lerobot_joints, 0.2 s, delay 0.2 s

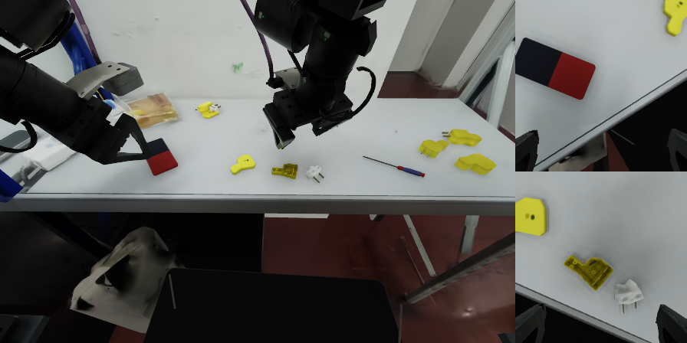R joints 51 120 98 -54 9 23, 308 -57 102, 27 10 -96, 45 -89 4, 74. L joints -35 74 47 -35 -2 -3, 256 229 127, 41 -25 -88, -52 -86 -1, 89. Camera -6 4 338, 69 3 -72, 3 -100 -2
{"right_j1.pos": 51.1, "right_j2.pos": 119.8, "right_j3.pos": 98.2, "right_j4.pos": -54.1, "right_j5.pos": 8.6, "right_j6.pos": 22.8, "right_grip.pos": 83, "left_j1.pos": -35.0, "left_j2.pos": 73.8, "left_j3.pos": 47.4, "left_j4.pos": -35.0, "left_j5.pos": -2.0, "left_j6.pos": -3.2, "left_grip.pos": 99}

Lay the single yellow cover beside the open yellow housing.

{"right_j1.pos": 49.9, "right_j2.pos": 115.5, "right_j3.pos": 96.2, "right_j4.pos": -53.6, "right_j5.pos": 7.2, "right_j6.pos": 20.8, "right_grip.pos": 82, "left_j1.pos": -35.0, "left_j2.pos": 73.8, "left_j3.pos": 47.4, "left_j4.pos": -35.0, "left_j5.pos": -2.0, "left_j6.pos": -3.2, "left_grip.pos": 100}
